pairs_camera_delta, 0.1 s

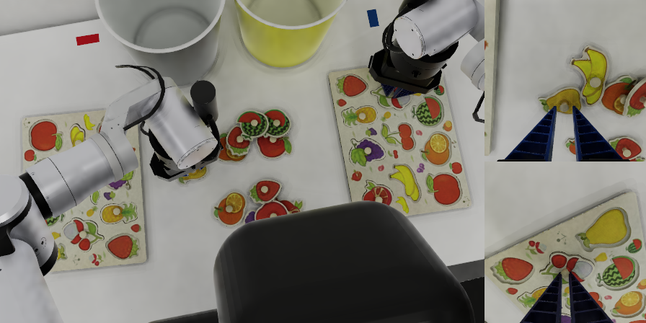R 283 -130 1142, -1 20 98, 97 26 -4, 11. L -92 14 1114, 0 21 98, 90 -42 9, 24. Camera 1112, 0 -21 -98

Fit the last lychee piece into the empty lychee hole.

R: position x=+0 y=+1 z=+0 rotation rx=-0.1 ry=+0.1 rz=+0.0 grip=-11 | L: rotation rx=+0.0 ry=+0.0 rz=+0.1 grip=-3
